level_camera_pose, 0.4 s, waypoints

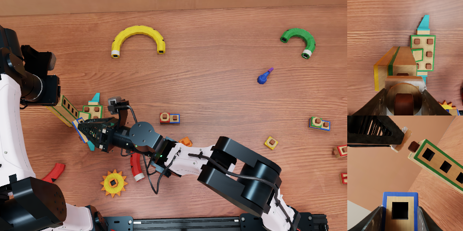R -239 721 232, -96 0 30, 16 83 53, 31. L -320 679 297, 2 97 22, 100 -1 -1, 30. Camera 908, -1 94 34, 100 1 0
R440680308404500530516583553031 L420670324502597522600499499030

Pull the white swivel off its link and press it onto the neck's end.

R440679308405499530516583553000 L419668326500597526600499500000
